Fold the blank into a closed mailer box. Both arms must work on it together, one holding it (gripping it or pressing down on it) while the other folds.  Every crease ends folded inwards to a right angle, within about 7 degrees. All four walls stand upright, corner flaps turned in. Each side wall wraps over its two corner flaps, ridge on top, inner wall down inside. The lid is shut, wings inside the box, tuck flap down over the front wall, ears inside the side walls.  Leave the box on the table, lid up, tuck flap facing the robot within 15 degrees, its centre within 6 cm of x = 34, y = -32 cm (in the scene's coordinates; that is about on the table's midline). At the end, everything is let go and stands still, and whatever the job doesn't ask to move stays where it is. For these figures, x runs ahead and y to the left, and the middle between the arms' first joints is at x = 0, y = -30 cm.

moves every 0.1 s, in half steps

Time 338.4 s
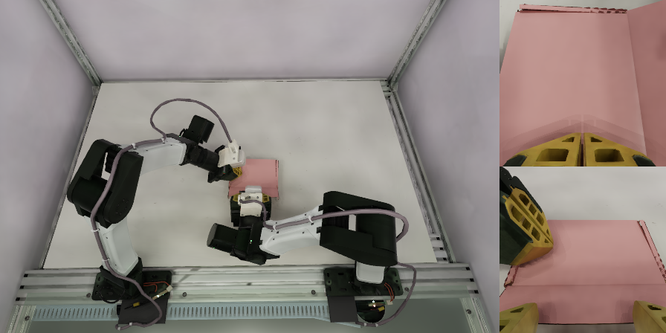C561 R501695338505534594600498496056 L493701357576565496497498400000

R499534504492496506500
R499532504492496506500
R500534506493496504500
R500536506493498504500
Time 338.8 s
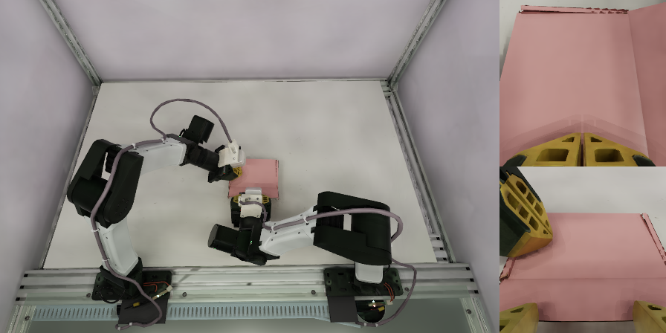C561 R501698338505534594600497496056 L494701357576564497497498400000

R502534507492498503500
R502528507493498504500
R502522504492498506500
R503518503493496504500
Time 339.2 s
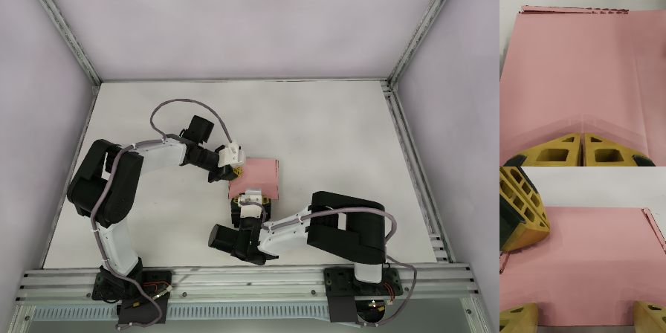C561 R501700338505534594600497496056 L494701357576564497497499400000

R503518503493496504500
R503518503493496504500
R500516503493498504500
R500516503492498506500
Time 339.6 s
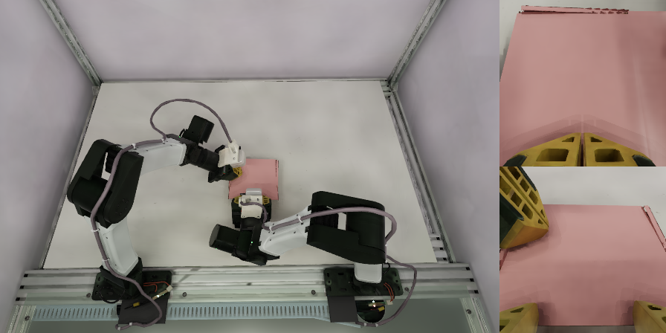C561 R501701338505535594600497496056 L494701357576564497497499400000

R500512503493498504500
R500510500494498503500
R497504500
hold
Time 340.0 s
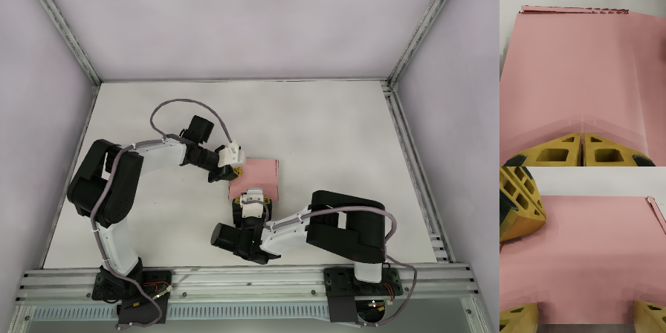C561 R501703339503538593600498497056 L494701357576564497497499400000

hold
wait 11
R497502503
R496506507503500503500
R497510509
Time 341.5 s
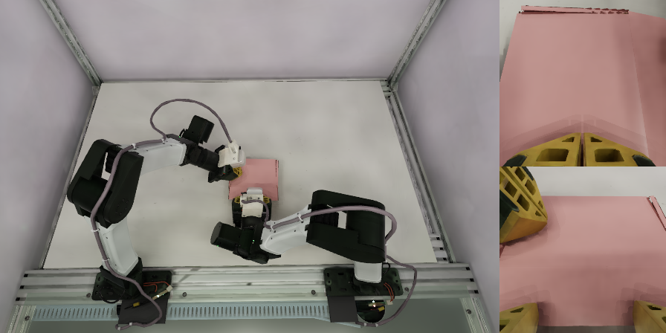C561 R501703339503538593600499497056 L494701357577564497497499400000

R499514510
R502520507500500497500
R504522504
R504518501
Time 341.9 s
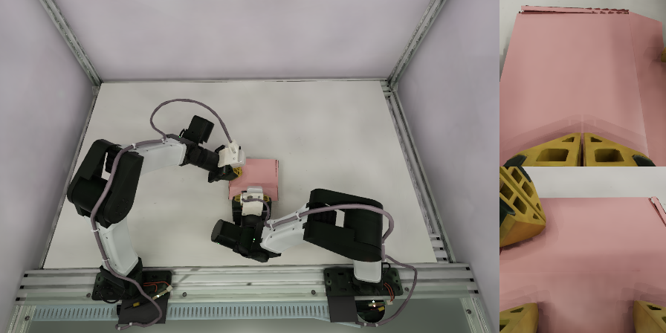C561 R501703340503537593600500496056 L494701357577564497497499400000

R501514499
R501514499
R503514497
R503514497
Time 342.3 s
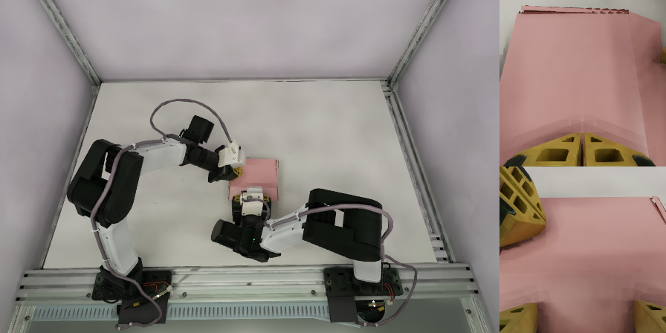C561 R501704341503537593600500496056 L494701357577564497497499400000

R504512498
R501508499
R499504499
hold
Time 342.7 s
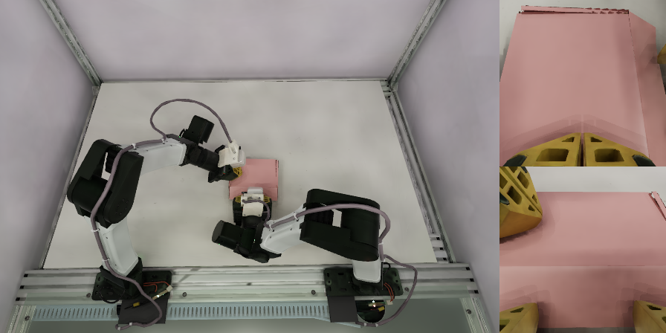C561 R502705340504537593600498497056 L494701357577564497497499400000

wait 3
R507496484 L497486494497500503500
R515494467499502499500 L495472487496502504500
R532488461 L478462485497504503500
R544480457500500500500 L461454483499506501500
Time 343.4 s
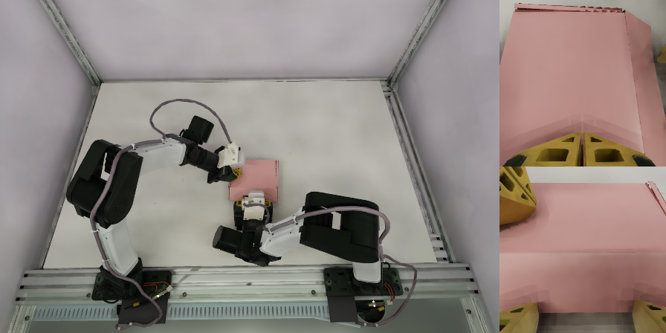C561 R503707337503539592600498497056 L493701355576565494496496400000

R556466465503496503500 L437450484503506500500
R560456472504492507500 L421444491508504497500
R559452484507476510500 L413448489511504494500
R554452493507462510500 L416454484512506490500
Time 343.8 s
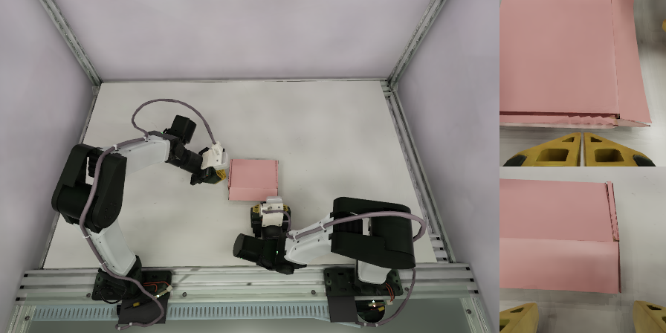C561 R517704332498539592600496504056 L479700353573568494497494400000

R575470500504464507500 L426460485510504490500
R582480507503472508500 L430464492510500490500
R547480506503482508500 L460460498510502490500
R503478503504486510500 L484456502512504490500
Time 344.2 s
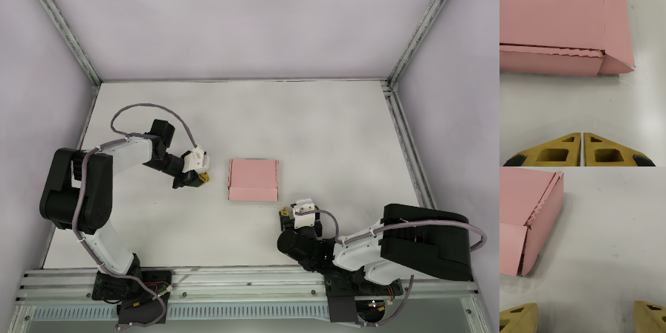C561 R533705332490540591599493514056 L468701351573568495499493400000

R468472505503488514500 L503456503512506490500
R472476503503492514500 L506456506512504490500
R476480502502494513500 L506456506511502488500
R482480502503498511500 L506456506510502490500
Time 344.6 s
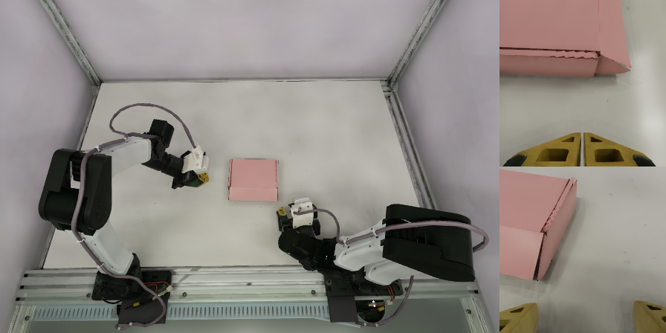C561 R531704332486539591598494517056 L468699351574567495497496400000

R484482502503498511500 L504462507508502491500
R489486503503500508500 L503476506506500494500
R492490503 L500488508
R494494500 L500492508
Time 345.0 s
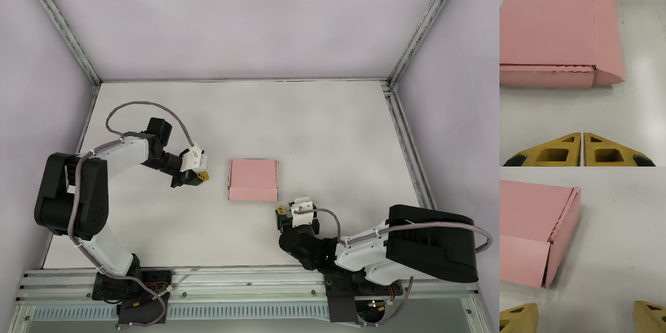C561 R530702332485538591598498518056 L469696351576565495496497400000

R496496502 L500494508
R496498502 L500494508
R499498501 L500494508
L500496506
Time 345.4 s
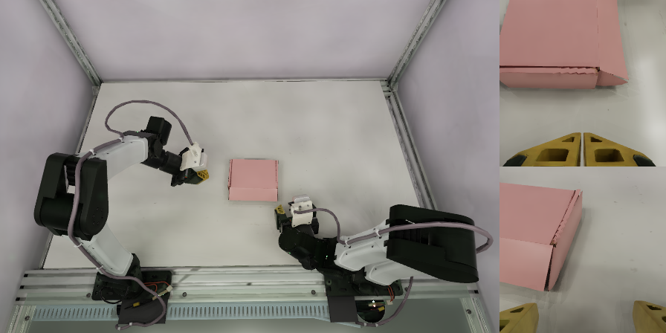C561 R529702332484538591598498518056 L469695351576564496496499400000

hold
hold
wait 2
R499504499500514497500 L526500514499496501500
R494508497500528494500 L554496527499492501500
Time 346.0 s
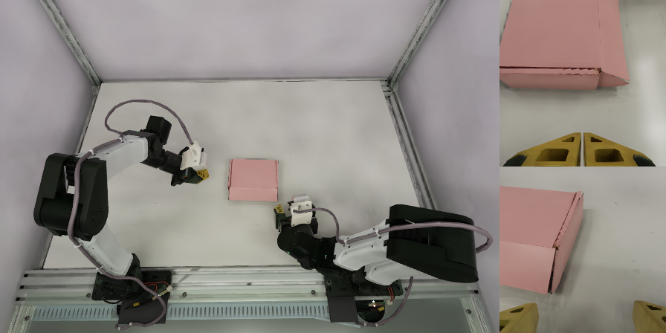C561 R529701333484537591599500517056 L469695352576564497497498400000

R498514496498532490500 L560496533500492500500
R496518493500532486500 L574502535501494501500
R494516492501532482500 L579510536503494503500
R501514493502524480500 L560518533502494504500
